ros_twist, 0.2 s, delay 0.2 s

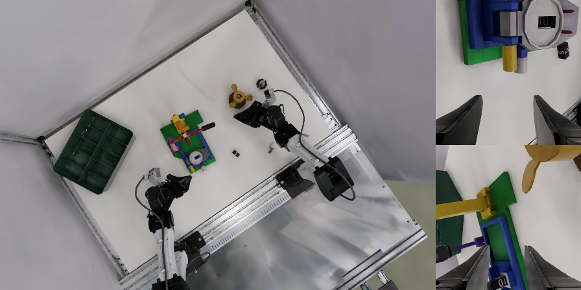R 336 -212 117, 81 35 -48, -31 -43 -85, 32. L 248 118 104, 44 -67 -60, -8 -70 71, 42. Camera 205 -15 1425, 6 -4 -100, -56 -83 0

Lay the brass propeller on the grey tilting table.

right_twist: {linear: {x: 0.006, y: -0.037, z: -0.008}, angular: {x: 0.15, y: 0.07, z: -0.24}}
right_gripper: {position: 0.032}
left_twist: {linear: {x: 0.000, y: 0.000, z: 0.000}, angular: {x: 0.00, y: 0.00, z: 0.00}}
left_gripper: {position: 0.043}
